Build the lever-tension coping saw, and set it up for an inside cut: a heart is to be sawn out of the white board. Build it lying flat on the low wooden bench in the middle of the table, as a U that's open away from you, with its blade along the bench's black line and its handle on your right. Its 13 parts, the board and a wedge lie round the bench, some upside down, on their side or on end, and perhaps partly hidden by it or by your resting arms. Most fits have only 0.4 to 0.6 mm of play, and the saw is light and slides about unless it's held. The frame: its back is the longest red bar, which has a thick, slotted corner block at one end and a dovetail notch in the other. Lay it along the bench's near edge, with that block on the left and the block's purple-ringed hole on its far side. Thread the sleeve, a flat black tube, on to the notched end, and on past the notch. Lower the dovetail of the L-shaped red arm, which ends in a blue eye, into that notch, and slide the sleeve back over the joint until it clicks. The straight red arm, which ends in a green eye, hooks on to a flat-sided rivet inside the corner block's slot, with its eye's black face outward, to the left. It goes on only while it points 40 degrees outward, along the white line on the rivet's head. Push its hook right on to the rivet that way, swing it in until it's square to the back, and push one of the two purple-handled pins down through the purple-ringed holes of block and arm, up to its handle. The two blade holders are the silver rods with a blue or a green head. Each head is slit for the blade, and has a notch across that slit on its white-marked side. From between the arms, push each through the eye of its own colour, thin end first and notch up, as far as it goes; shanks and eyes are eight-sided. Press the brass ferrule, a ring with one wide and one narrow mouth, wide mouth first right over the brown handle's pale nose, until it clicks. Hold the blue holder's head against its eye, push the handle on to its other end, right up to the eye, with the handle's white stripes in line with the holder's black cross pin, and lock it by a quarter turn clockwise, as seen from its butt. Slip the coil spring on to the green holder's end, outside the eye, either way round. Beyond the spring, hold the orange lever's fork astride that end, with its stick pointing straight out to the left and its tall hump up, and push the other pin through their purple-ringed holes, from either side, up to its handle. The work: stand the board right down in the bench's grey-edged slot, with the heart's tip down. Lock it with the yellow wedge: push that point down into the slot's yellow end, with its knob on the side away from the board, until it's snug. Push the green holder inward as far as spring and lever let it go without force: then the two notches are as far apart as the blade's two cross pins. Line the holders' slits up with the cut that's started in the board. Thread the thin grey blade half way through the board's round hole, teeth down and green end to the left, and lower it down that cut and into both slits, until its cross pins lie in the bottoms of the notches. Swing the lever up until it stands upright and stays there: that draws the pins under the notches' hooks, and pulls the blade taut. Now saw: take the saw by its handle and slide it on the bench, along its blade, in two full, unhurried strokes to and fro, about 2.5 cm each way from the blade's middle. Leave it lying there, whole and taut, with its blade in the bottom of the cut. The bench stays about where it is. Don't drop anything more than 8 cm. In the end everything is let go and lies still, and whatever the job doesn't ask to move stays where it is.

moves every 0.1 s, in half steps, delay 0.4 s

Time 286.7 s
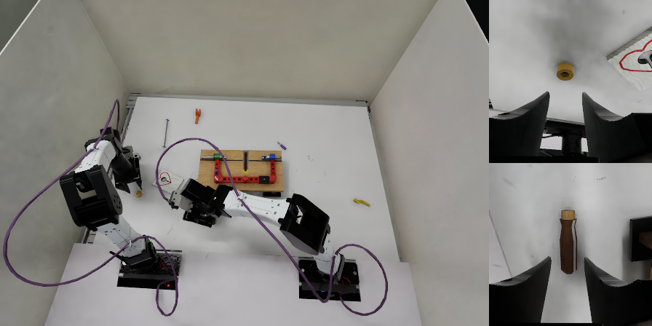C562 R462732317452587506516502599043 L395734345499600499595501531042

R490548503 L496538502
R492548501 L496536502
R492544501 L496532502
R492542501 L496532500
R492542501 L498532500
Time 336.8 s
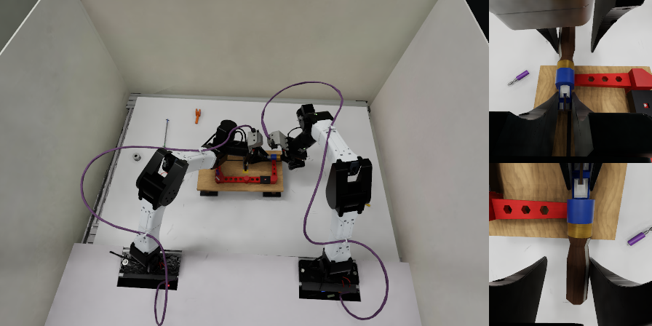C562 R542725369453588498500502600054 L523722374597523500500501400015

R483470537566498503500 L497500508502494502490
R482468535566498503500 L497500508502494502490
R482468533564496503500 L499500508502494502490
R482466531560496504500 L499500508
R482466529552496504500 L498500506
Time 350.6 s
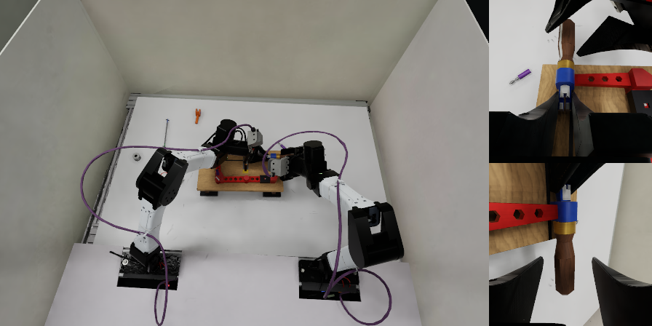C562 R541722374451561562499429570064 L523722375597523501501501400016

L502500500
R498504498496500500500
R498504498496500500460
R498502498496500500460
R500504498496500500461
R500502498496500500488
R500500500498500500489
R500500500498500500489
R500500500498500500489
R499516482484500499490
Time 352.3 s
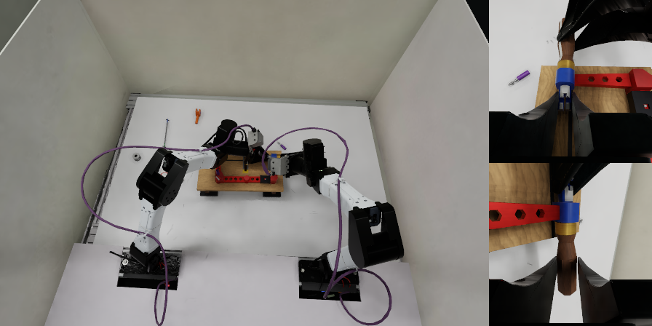C562 R541722373452566558498434575025 L523722375597523501500501400016

R497526462446498506490
R497524462448500508490
R497522460448500508490
R497520460448500508490
R497516460446500508490
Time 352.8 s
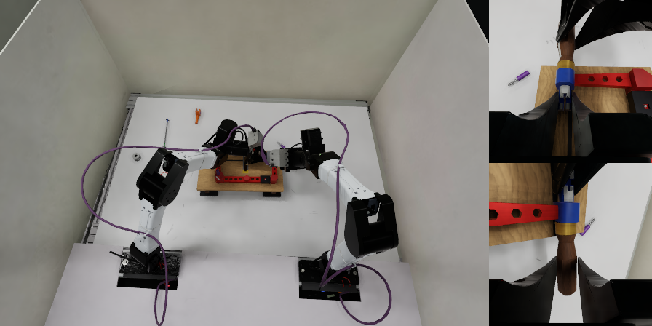C562 R542721373454578542497451587025 L524722375597523501500501400016

R497516460446500508490
R497514458446500508490
R495512458446502508490
R495508460446502508490
R497506458446502508490
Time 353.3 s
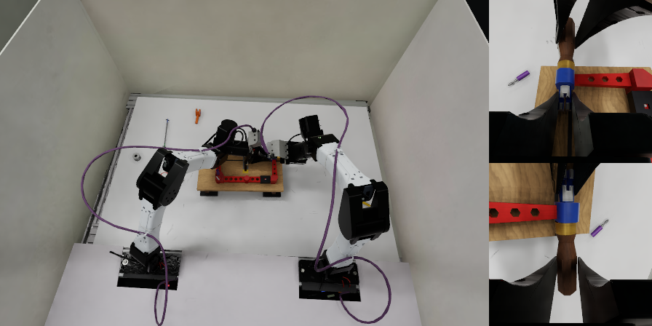C562 R541721373455585526498470595025 L524722375597523501500501400016

R497504462449502510490
R495504464451502510490
R494502472459502509490
R492502478467502510490
R493502484473504510490
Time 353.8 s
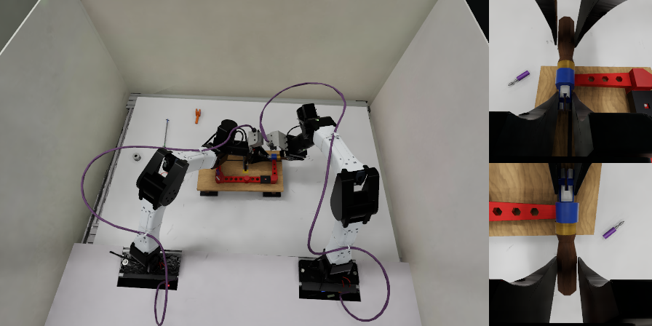C562 R541721374455589507498491600025 L524722375597523501500501400016

R493502490479504510490
R494502494483504511490
R492502501487504511490
R490502505491504511490
R488502505493502513490
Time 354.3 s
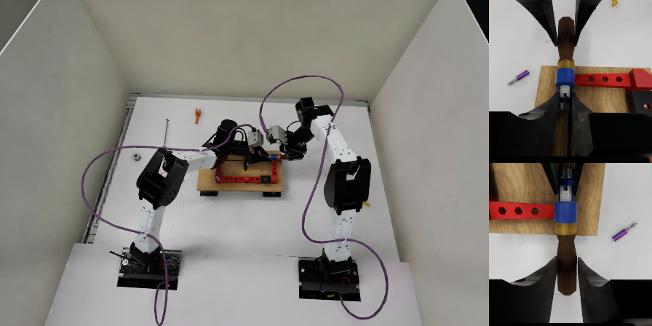C562 R541721374455589495499505600025 L524722375597523501501499400016

R490502503493502513490
R492502503493504513490
R490502501495502512490
R490502501495502512490
R490502501495504512490
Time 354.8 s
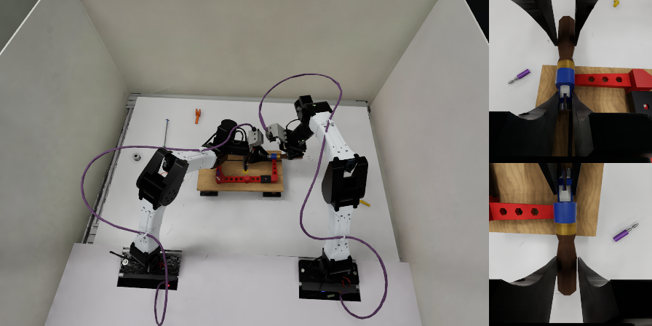C562 R541721374456589493499508600026 L523722375597523502502499400016

R490502501495504512490
R490502501495502512490
R490502501497502510490
R490502501497502508490
R490500501498500506490
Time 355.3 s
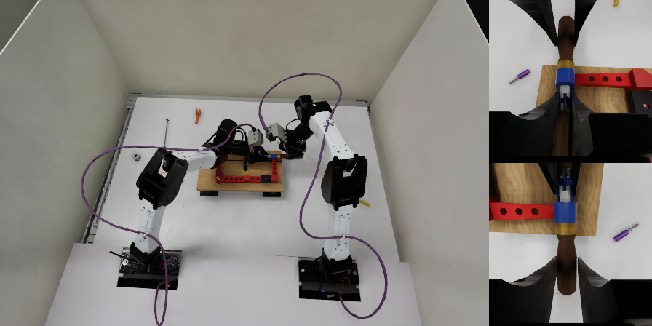C562 R541721375455589492499508600026 L523722375597523502502499400016

R490500501
R490500501
R492500501
R494500502
R494500500
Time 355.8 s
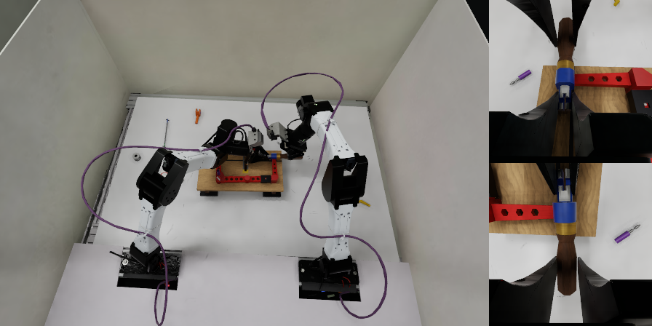C562 R541721375452587491500510599025 L523722375597523502502501400016

R496500500
R496500498
R496500498
R496500498
R496500498
R496500498
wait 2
R500498500500500500514 L500500498500500500514
R504498502500500500505 L500500500
R504498502500500500524 L500500500500500500514
R520504505501500490516 L500492502
R529506506503500484514 L502492502
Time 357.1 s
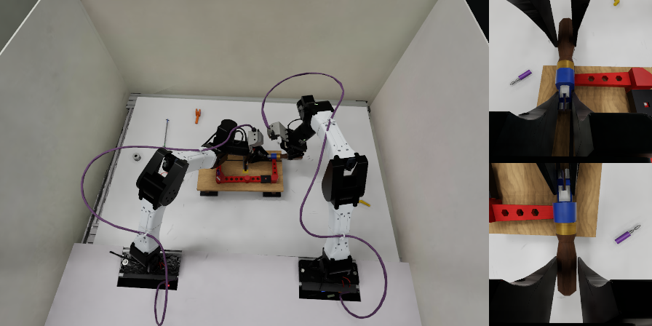C562 R541721375451587491500511599026 L523722375597523502501501400016

R535506508505500480500 L502492500
R537506507505500480500 L502492500
R537504507504500478500 L500492502
R536506505504500478500 L500492502
R538502503504500478500 L492482501
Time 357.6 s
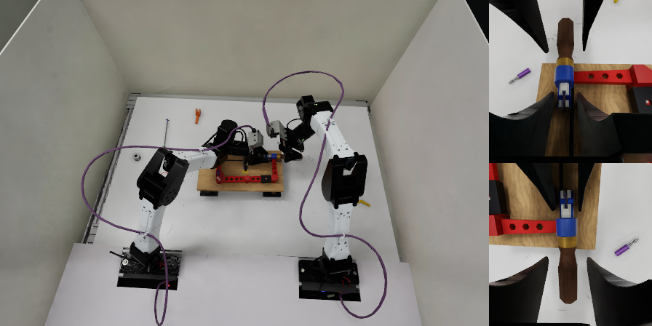C562 R537720374443582489500513599050 L523723375597524501501502400029

R538500499501500480500 L484470501
R536492499501500482500 L472456500
R532484500501500484500 L462440497
R532480496499498484500 L454412497500500498514
R534480494497498486500 L452382499504502496514
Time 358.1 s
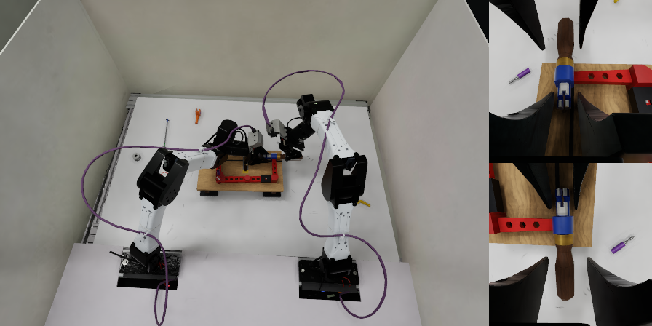C562 R538720376445583491500511599050 L523723375597524501501501400030

R522476498499500488480 L440390534510490505510
R514476499499502490480 L425410570515478517500
R467476508504504502485 L401456603518466531500
R423480518507506512500 L378498621519458543500
R379480519508506524500 L358526613516456555500
